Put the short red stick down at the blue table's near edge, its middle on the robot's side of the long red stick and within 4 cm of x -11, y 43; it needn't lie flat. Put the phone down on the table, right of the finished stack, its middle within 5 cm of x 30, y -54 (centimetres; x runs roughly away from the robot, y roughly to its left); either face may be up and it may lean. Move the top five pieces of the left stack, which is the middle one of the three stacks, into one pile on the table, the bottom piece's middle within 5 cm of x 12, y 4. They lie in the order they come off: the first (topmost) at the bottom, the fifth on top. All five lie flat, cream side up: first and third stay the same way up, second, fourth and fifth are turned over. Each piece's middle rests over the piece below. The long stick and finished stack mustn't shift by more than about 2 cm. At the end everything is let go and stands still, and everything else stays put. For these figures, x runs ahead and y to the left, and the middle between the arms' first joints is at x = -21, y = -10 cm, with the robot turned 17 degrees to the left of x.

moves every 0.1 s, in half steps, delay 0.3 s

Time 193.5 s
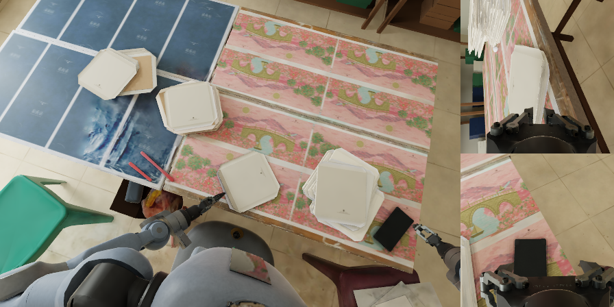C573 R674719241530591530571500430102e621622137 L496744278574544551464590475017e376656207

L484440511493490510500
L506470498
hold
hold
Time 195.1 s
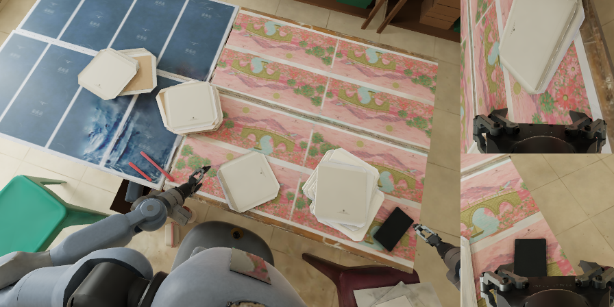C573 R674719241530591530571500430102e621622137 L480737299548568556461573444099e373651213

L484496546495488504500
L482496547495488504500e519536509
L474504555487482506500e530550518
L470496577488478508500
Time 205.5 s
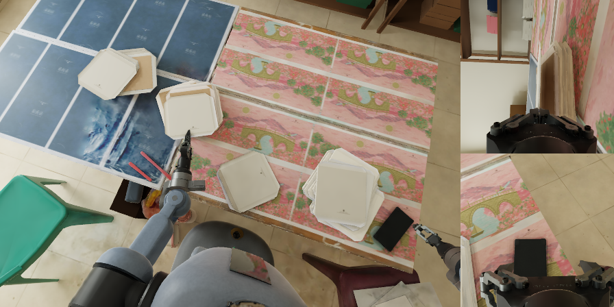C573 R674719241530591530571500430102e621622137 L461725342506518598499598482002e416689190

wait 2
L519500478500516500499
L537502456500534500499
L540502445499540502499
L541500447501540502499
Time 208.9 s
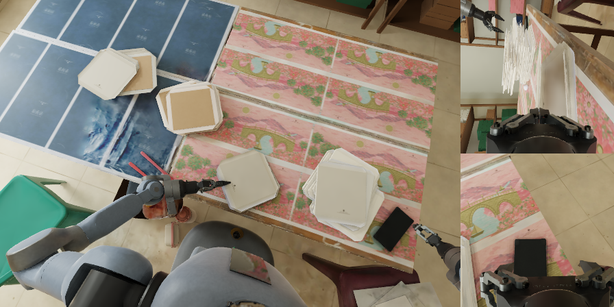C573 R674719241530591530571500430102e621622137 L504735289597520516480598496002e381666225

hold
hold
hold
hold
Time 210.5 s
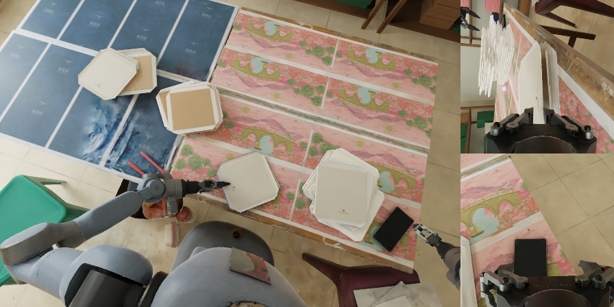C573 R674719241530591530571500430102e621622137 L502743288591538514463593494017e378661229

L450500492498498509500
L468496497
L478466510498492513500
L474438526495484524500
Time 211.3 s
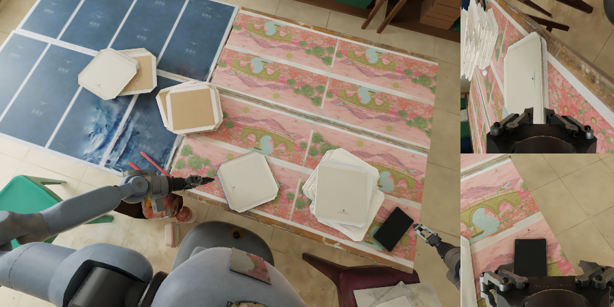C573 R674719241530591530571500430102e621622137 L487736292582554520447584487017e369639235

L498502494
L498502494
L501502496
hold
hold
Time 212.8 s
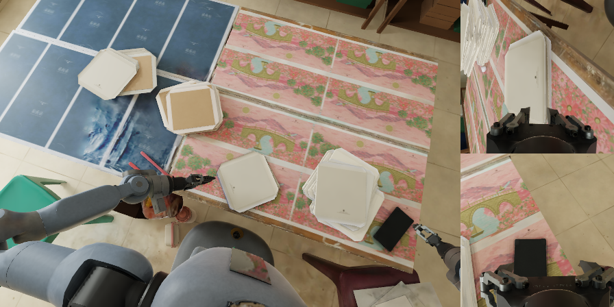C573 R674719241530591530571500430102e621622137 L486736294579557523446582480037e368636236

L476498561488468510529
L478496562491466511514
L478496560489466512500
L480494560488468510500
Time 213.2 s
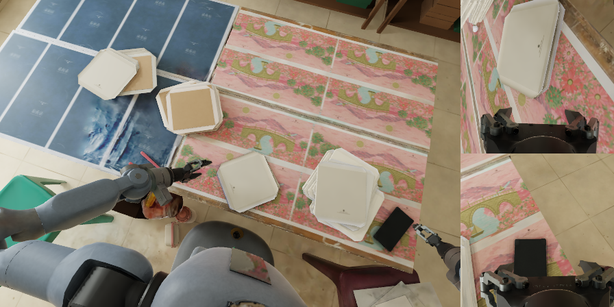C573 R674719241530591530571500430102e621622137 L480737306566567534446574459091e368636237

L479494564488466510500e517556495
L478496562488466510500e522564498
L479494564490466509500
L473496566488466510500
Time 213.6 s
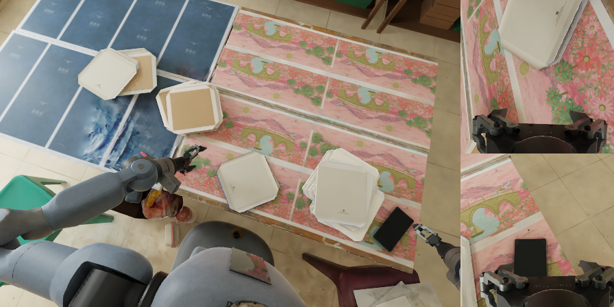C573 R674719241530591530571500430102e621622137 L474738318550576542452564440100e370643237

L475498564488466510500
L474500568489466512500
L476502567488466510500
L478504569490468509500e556560542
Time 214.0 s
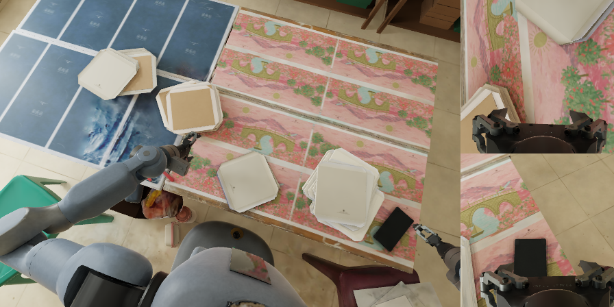C573 R674719241530591530571500430102e621622137 L469738329533583545465555424100e376655239

L480506560490472509500e557556538
L486508546491478507500
L487506541495482506500
L490510532495486504500
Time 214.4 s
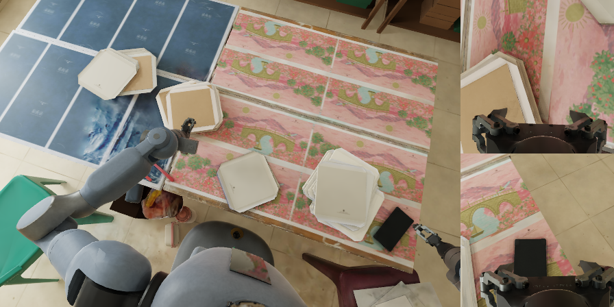C573 R674719241530591530571500430102e621622137 L464739342516589543479546413100e386666247

L493508525495488504500e539532512
L492506521497490503500e537534504
L500506515498492501500
L492504517499494502500
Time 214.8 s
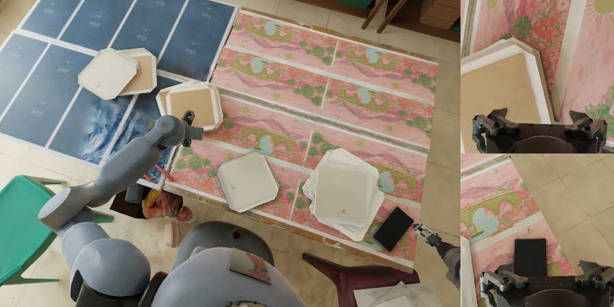C573 R674719241530591530571500430102e621622137 L463740349508591541488541410100e393672253

L496504514496494501500
L495504512496494501500e525522501
L495504512499494502500e529526498
L498506509
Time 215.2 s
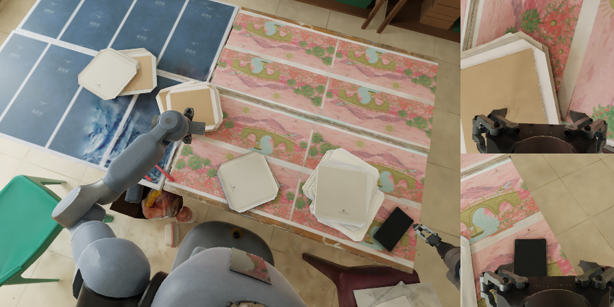C573 R674719241530591530571500430102e621622137 L462741352505592539492539408100e398676255

L495504506
L497500503
L499500502
L499500502
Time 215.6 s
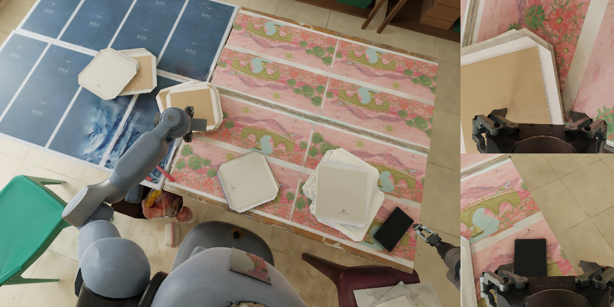C573 R674719241530591530571500430102e621622137 L462742354503592538494538408100e402679255

L496500501
L496498501
hold
L498508501
L498518499
L499516490
L500508479e510518478
L502506470e511522472
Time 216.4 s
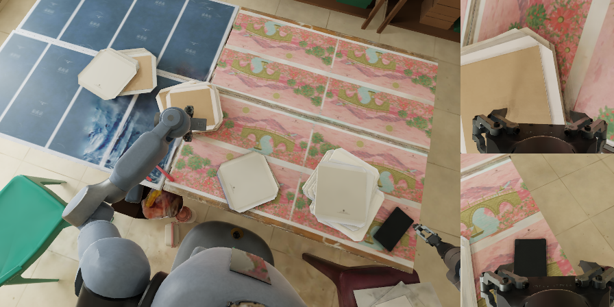C573 R674719241530591530571500430102e621622137 L462742354503592538494539408100e403679255

L505506467
L505506467
L503506468
L501506468e511518472
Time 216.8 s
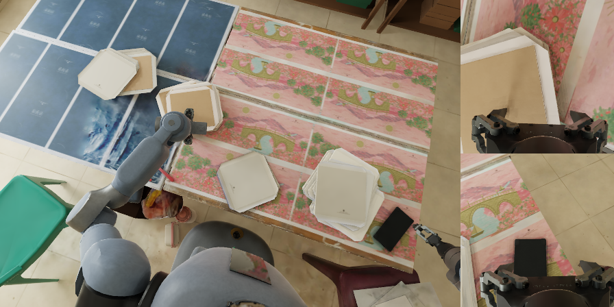C573 R674719241530591530571500430102e621622137 L462743351502592539494539408101e404682251

L501506468e516522468
L507506467
L505506467
L503506468
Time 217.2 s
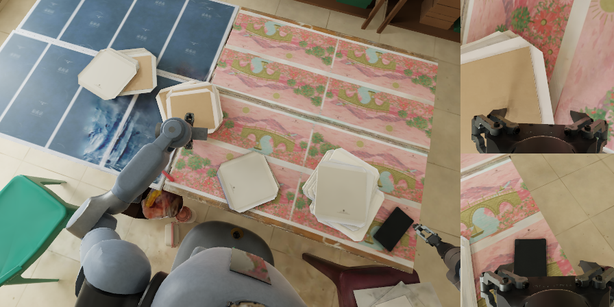C573 R674719241530591530571500430102e621622137 L462743346502592539494539408101e404684247

L503504468e514518469
L501496475e519520474
L505488482
L499484496514498498500
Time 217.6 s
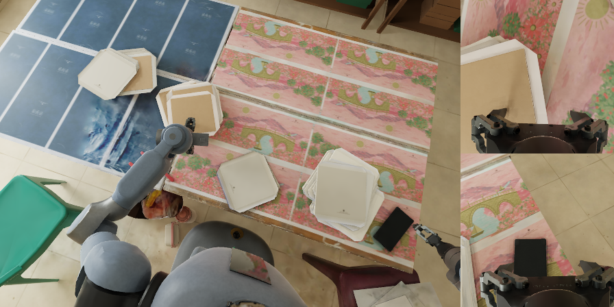C573 R674719241530591530571500430102e621622137 L464743341502592539494539408101e404685243

L497484505530498497500
L501492496535500498500e527530390
L501490498537500498500e542532380
L503492495534500494500
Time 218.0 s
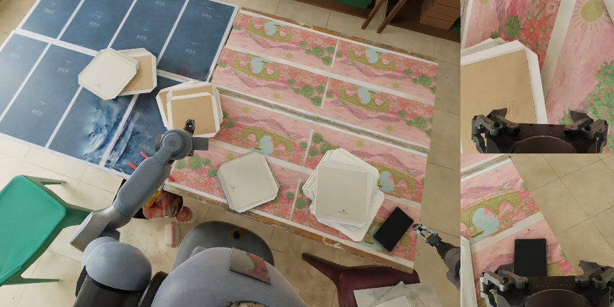C573 R674719241530591530571500430102e621622137 L464741339503590543495543410101e406688238

L496490499535500498500
L496490499535498498500e543506398
L499492496534500496500e552506400
L496496495534498496500
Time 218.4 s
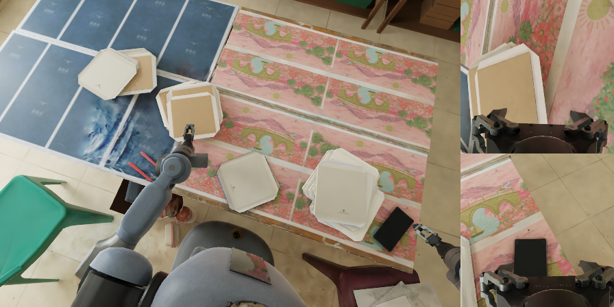C573 R674719241530591530571500430102e621622137 L464738340504573568495568427101e411692214

L489498499533498499500
L496506495516500499500
L496510495
hold
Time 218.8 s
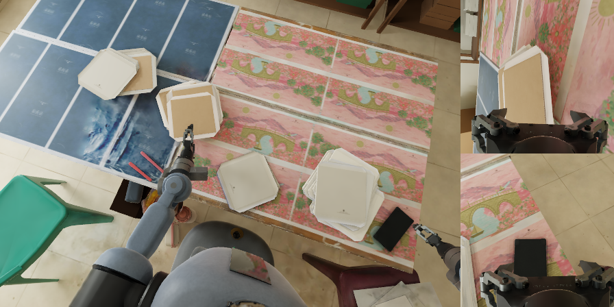C573 R674719241530591530571500430102e621622137 L464735341506554584497584446101e418692198

hold
L497500505516500499460
L497500511533500499460
L496518499533498499460
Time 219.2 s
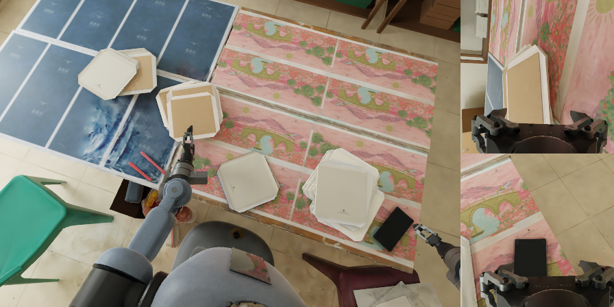C573 R674719241530591530571500430102e621622137 L464735341506548588497588452101e419691194

L496516495532498497460
L498514494525500499460e493498504
L496516495515500500460e479498514
L498500501507500502468
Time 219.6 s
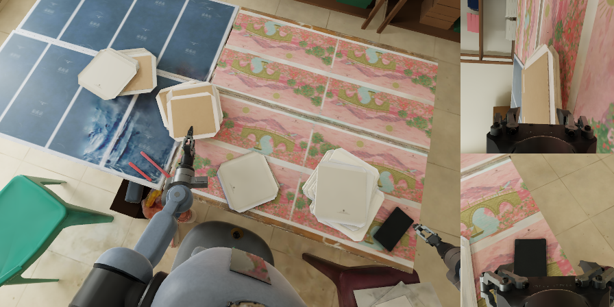C573 R674719241530591530571500430102e621622137 L464733343506526596499597474054e422691191

L500494500502500501482
L498472501
L498462499
L498436499e470486496
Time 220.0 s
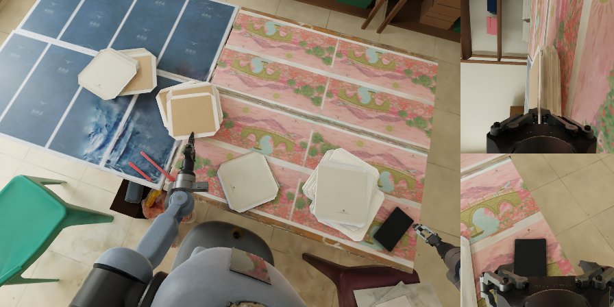C573 R674719241530591530571500430102e621622137 L464733342506516599499599484005e421691191

L498420499e469484494
L502436501
L502470501
L496498499
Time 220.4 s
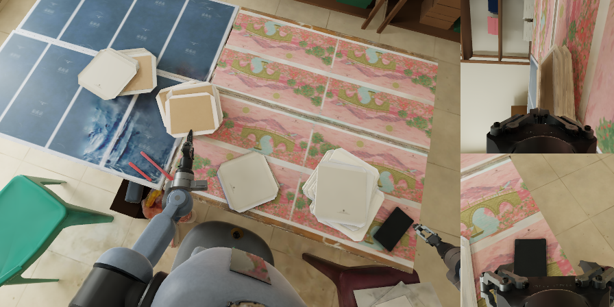C573 R674719241530591530571500430102e621622137 L464725342506517598499599483002e418689191

L496498501
L496498501
L496496501
L496496501
L496496501
L496498501
L498498501
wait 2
L500476500497498484499
L501454498497496468499
L507438494499498461499
L507440490497500459499
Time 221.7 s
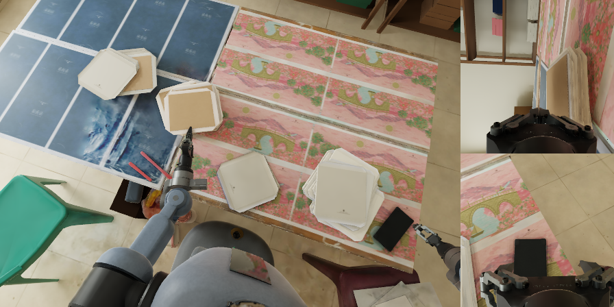C573 R674719241530591530571500430102e621622137 L464719342506516598501599484002e416688189

L510442485497504461499e484484482
L514440483497506461499e475480486
L515444479496508464499
L517444479496508464499
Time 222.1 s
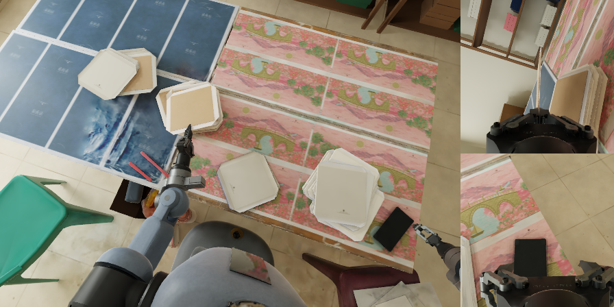C573 R674719241530591530571500430102e621622137 L465709340510517598529594480002e418687185

L518450474494510464499
L521452471493510462499e472474483
L520456469492512465499e465470487
L525458470491514467499
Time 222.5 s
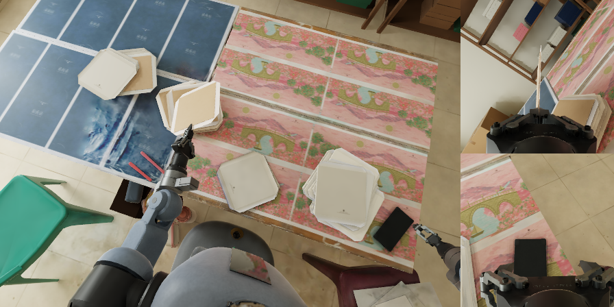C573 R674719241530591530571500430102e621622137 L468700337519517597549583475002e415684181

L524462468488514466499
L524464466488514466499
L523470464487514468499e479472483
L525472464487514468499e475472486
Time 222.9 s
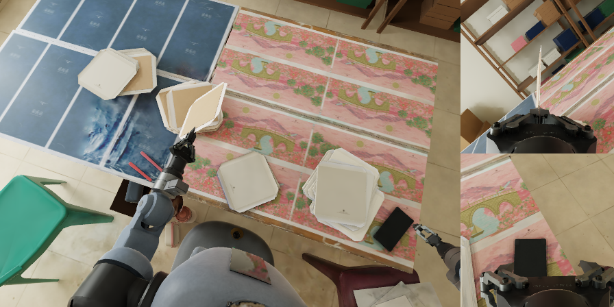C573 R674719241530591530571500430102e621622137 L473692330534518592569563463002e410678177

L526476461485516469499
L526482461483514470499
L527484463482514472499
L528486461481514470499
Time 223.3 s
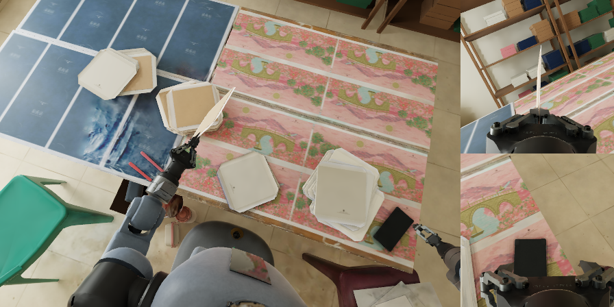C573 R674719241530591530571500430102e621622137 L479686322547518586577540450002e407673174

L526492461479514471499
L526498461478514473499e486482494
L526502461476512474499e486484496
L528506459476512474499
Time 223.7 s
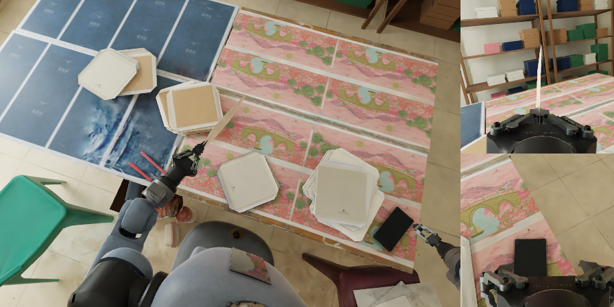C573 R674719241530591530571500430102e621622137 L484684315559517579577517439002e406670171

L528512459474512474499
L524518462472510475499
L523522464470508475499
L524526462470508475499
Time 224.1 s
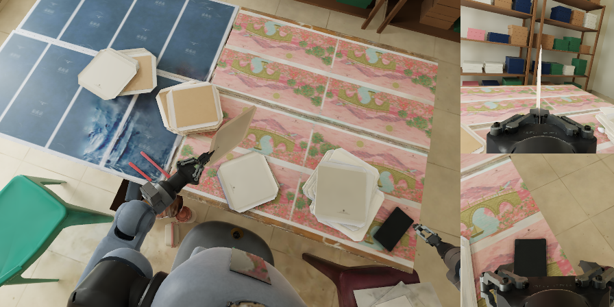C573 R674719241530591530571500430102e621622137 L490684307569517570572491431002e405667169

L527530463471506477499
L525536464469504478499
L524538466468502476499
L522544467466500476499e500494494
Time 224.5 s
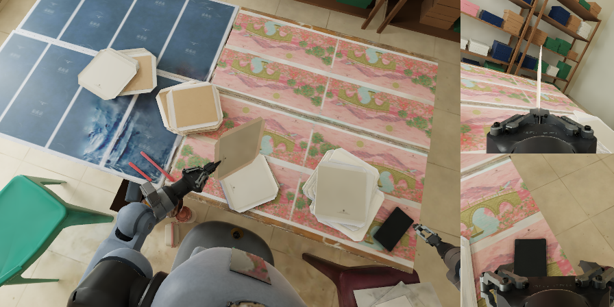C573 R674719241530591530571500430102e621622137 L496688298578518560562460432002e405666168

L520548469467496478499e498492494
L517552472467494480499
L516554475467494478499
L514554477467492478499e500500500
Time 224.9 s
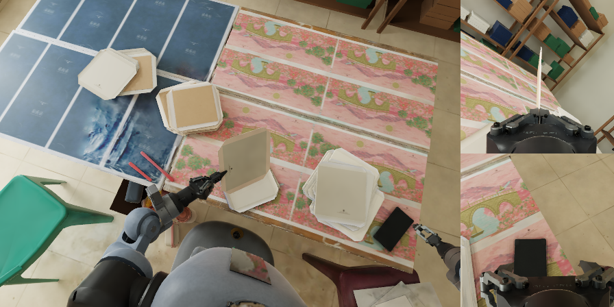C573 R674719241530591530571500430102e621622137 L501695291581517556553436444002e407666166

L511558482467492478499e490502509
L511562482467494478499
L507566490467494478499
L504564493467492478499e495514518
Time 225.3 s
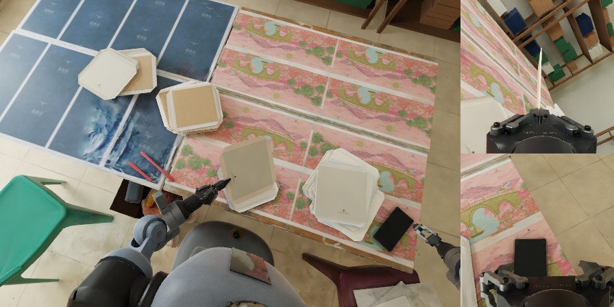C573 R674719241530591530571500430102e621622137 L504704287581518556545419461002e409666164

L501566498467492478499e481514528
L501566496470494482499
L501544498480496489499
L500534500485496490499e483508521
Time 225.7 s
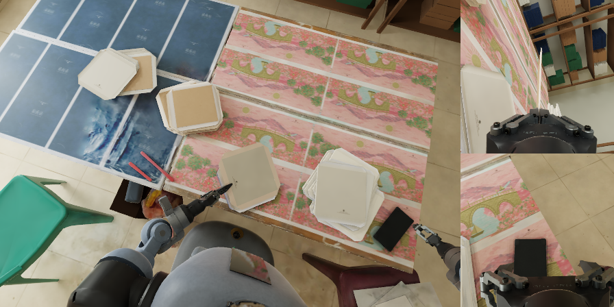C573 R674719241530591530571500430102e621622137 L505716285581518556531406484002e409668166

L501532502484496488499e475508530
L500538500485498492499
L502530499487498491499
L500518500490498495499
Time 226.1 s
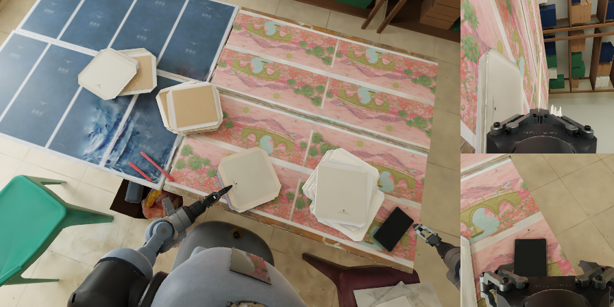C573 R674719241530591530571500430102e621622137 L505726285581518556520402503002e407671170

L500514500e484500517
L502510499e479500521
L502512499
L502510499
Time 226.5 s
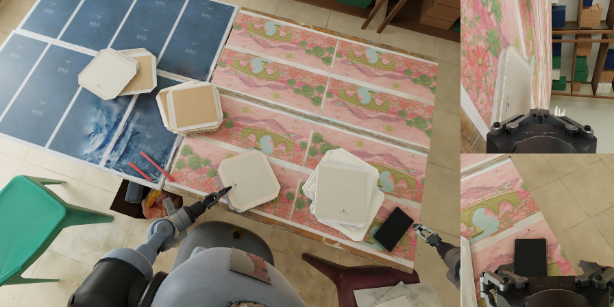C573 R674719241530591530571500430102e621622137 L505732284581519556516402511002e406672173

L499512502
L501512502
L501508502
Le492500509
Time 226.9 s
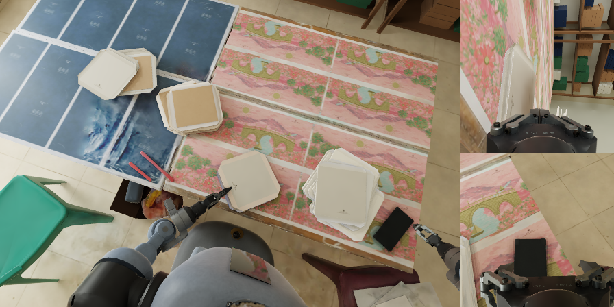C573 R674719241530591530571500430102e621622137 L505734284581519556516402511002e404672176

Le492500509
hold
hold
hold
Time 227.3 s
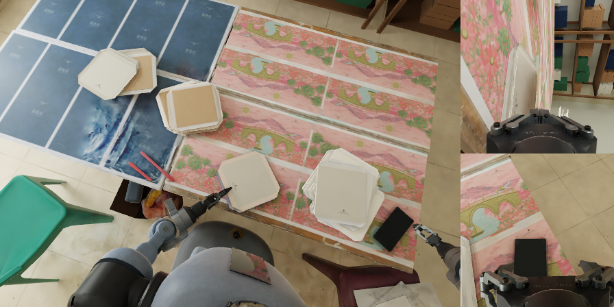C573 R674719241530591530571500430102e621622137 L505735284581519556516402511002e404673176

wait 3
L500504500499500502517
L500508500495500506517
L497518497490500515513
L492528494487500520500
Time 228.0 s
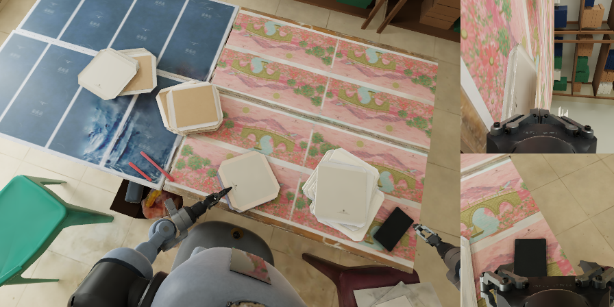C573 R674719241530591530571500430102e621622137 L505735284581519556516402511002e403673177

L487522491487500520500
L482518489487500520500
L472508481491502513500
L464502475495502506500
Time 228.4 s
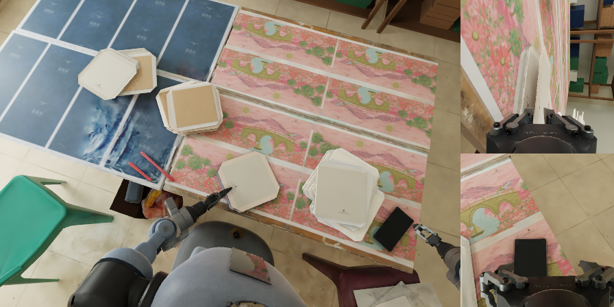C573 R674719241530591530571500430102e621622137 L504741284578533554527406519017e403671176

L454500470496500507500
L456496471494498508500
L472496483497498505500
L471468502493492510500
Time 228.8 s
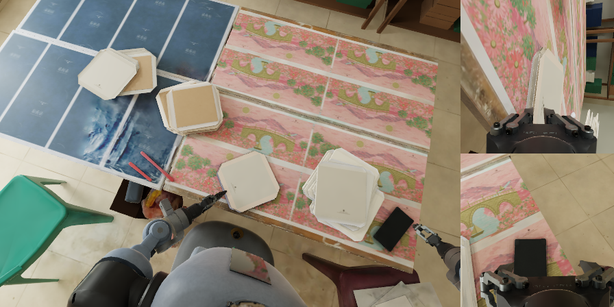C573 R674719241530591530571500430102e621622137 L498742280575542551535409524017e400667174

L460440514485484521500e494456471
L481442514493490512500
L502468506
hold
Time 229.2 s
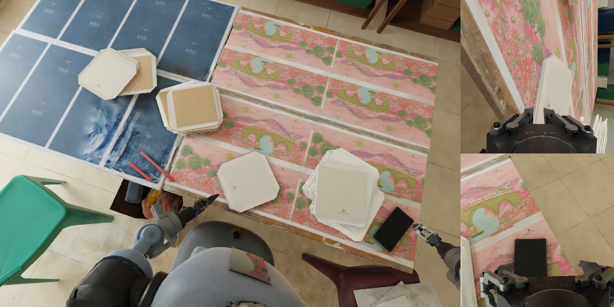C573 R674719241530591530571500430102e621622137 L490740278568552552541414532017e397660170

L497502497
hold
hold
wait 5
L492502529495490504540
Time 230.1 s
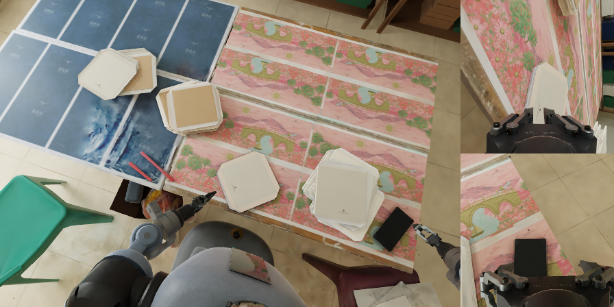C573 R674719241530591530571500430102e621622137 L489734279565554553542416534017e396657168

L481504557487482506540
L480494576489480505540
L488492551495488504540
L487496549493486504540
L480502562487482506528
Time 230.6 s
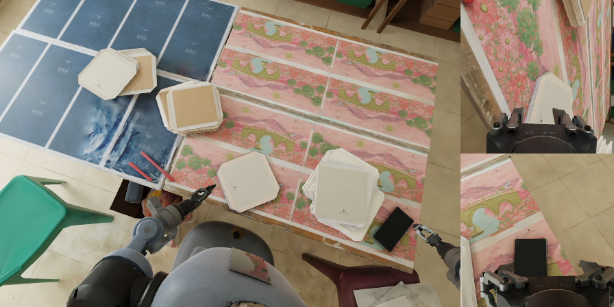C573 R674719241530591530571500430102e621622137 L486736285559560554542420543053e399662170

L480494576489480505513
L487494549495486504500
L489498547493486504500
L482504559487482506500
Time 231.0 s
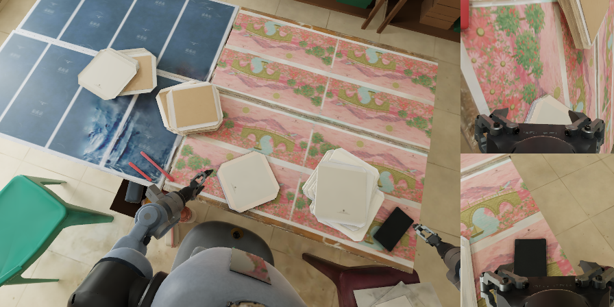C573 R674719241530591530571500430102e621622137 L483736294552566555540425552096e402670174

L482498576489480505500
L490500545493488504500
L490500545492488502500
L483506557487482506500
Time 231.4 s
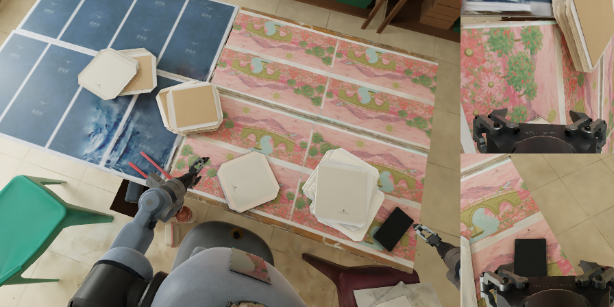C573 R674719241530591530571500430102e621622137 L478736308541573555536432564099e408681184

L480500574487478506500
L492500544492488502500
L490502545493488504500
L481508556485482506500
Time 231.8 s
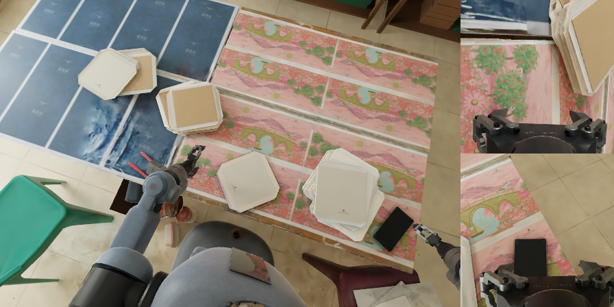C573 R674719241530591530571500430102e621622137 L475737318531578553531438573099e412689196

L480500574487480506500
L489502547493488504500
L489506543491488505500
L484512554485482506500e507502590
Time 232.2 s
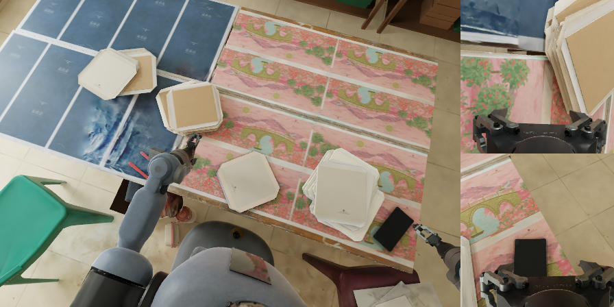C573 R674719241530591530571500430102e621622137 L471737329522584550524445580099e417695211

L485506571487480506500e507498602
L487506548491488505500
L492510536493490504500
L491514534493490504500
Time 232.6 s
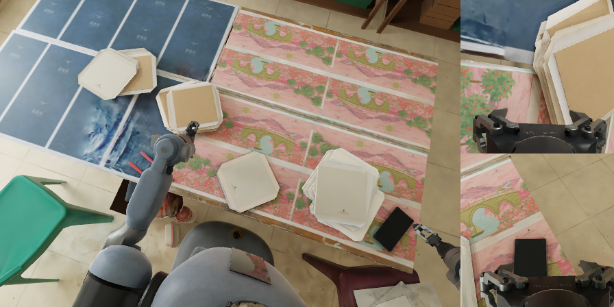C573 R674719241530591530571500430102e621622137 L468738340514588545517453587099e421697226

L495512535492490502500e493486554
L495512526492492502500e485482550
L492508523495494504500
L499508517497494503500
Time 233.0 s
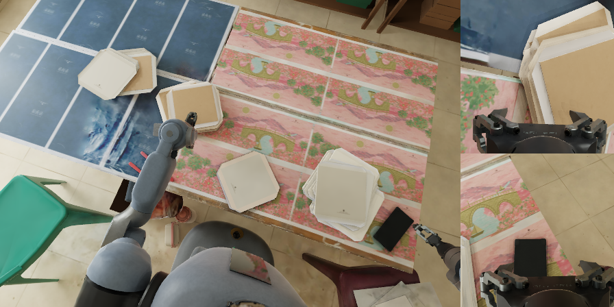C573 R674719241530591530571500430102e621622137 L466740348508591542511458590099e423696238

L498506513497496503500
L501506510496496501500e481484528
L499506511e475480528
L493504512499498502500
